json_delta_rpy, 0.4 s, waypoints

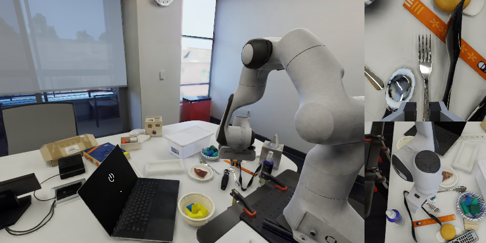R 427 -228 78, 0 0 -100, -67 -74 0, 13. Camera -84 572 651, 74 -58 -34, -61 -79 3

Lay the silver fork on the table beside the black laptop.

{"arm": {"position": {"x": -0.6, "y": -6.5, "z": -63.6}, "rotation": {"roll": 0.0, "pitch": 0.3, "yaw": 1.5}, "grip": 0.18}}
